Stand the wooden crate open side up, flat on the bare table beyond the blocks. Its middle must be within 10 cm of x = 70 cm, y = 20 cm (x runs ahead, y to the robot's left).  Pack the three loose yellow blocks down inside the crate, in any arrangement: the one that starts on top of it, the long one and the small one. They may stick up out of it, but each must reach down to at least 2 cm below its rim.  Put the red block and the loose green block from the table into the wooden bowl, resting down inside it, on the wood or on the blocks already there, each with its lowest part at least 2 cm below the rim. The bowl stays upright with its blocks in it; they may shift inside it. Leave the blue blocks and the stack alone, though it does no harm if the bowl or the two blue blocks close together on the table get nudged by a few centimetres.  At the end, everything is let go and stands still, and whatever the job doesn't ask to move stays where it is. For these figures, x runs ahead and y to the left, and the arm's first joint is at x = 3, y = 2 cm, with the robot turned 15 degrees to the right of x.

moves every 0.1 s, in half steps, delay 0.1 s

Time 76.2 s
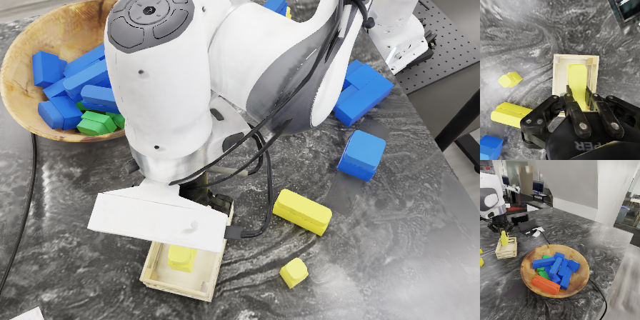C563 R480641290497598479402501519026e553547396

R483494497
R494498501
hold
R504500504
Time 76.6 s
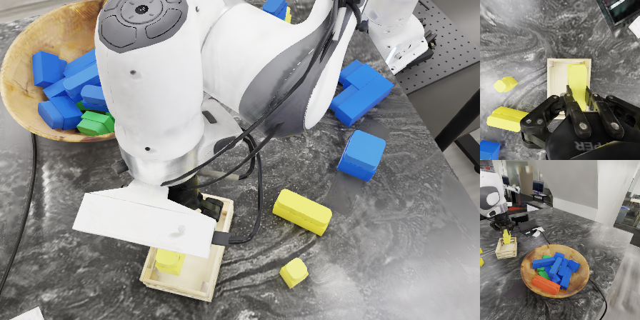C563 R477640289495598479402499521026e552548395

R505500506
R504498504
R504498503
R504498503
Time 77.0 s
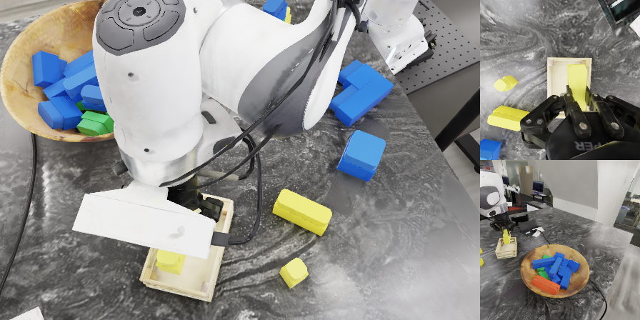C563 R478640289495598480402500521026e552548395

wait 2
R498502501
R494506501
R494520501
R494536501
R488550495
R483558488
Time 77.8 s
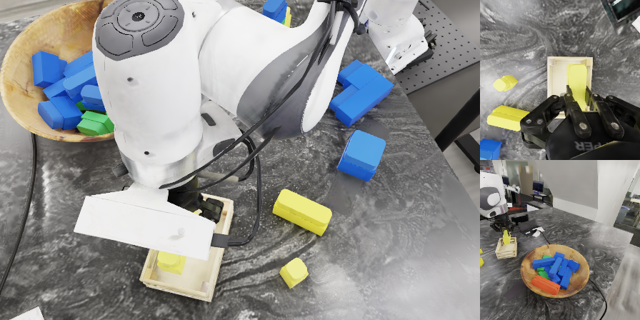C563 R478642289496598481402500521026e551549394

R472562485
R466562481
R468562480496500504490e487528466
R472560480496500504490e492528466
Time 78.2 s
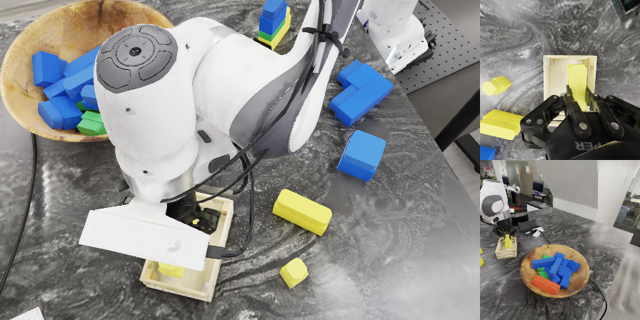C563 R476650289497598482402501522026e549552392

R480550479495498503490
R489540474492498502490
R491524478492496502490
R491512482492496502490
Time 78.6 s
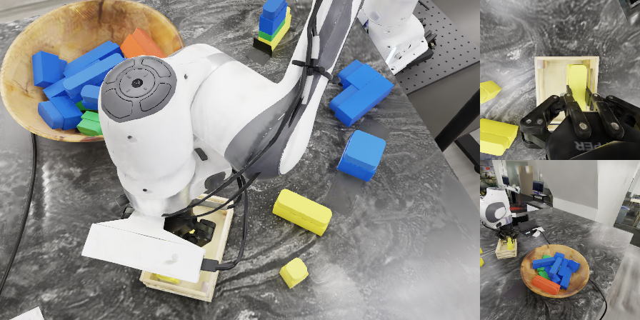C563 R474658288496599483403500523026e548554388

R491504487492496502514
R491504487492496502508
R491504487492496502508
R495504489494498501500
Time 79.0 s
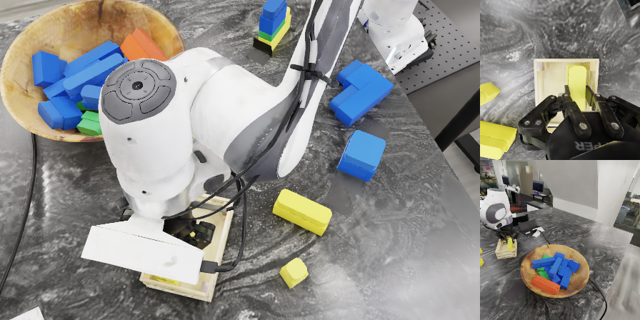C563 R474658287496598482403500523034e548555388

R497504495
hold
hold
hold
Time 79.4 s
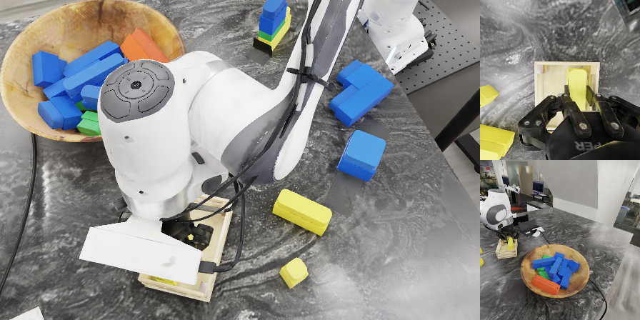C563 R473659286496598479402500522034e547555387

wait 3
R501482502
R501462502
R512430501503496501500e527478509
R523400502503494501500e537468515
R557390503509478500523
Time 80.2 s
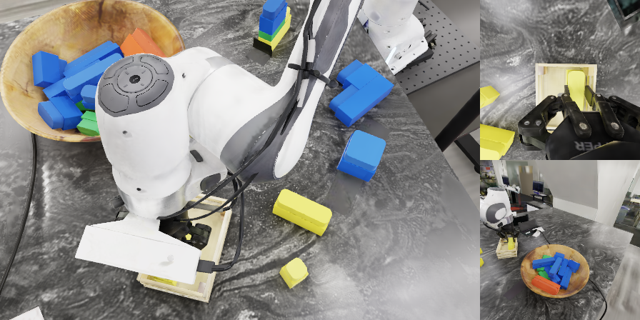C563 R472655285494598479402499521034e549554388

R586390502513466498523
R600410504515458499520
R601430505518456500510
R583452510516464501500
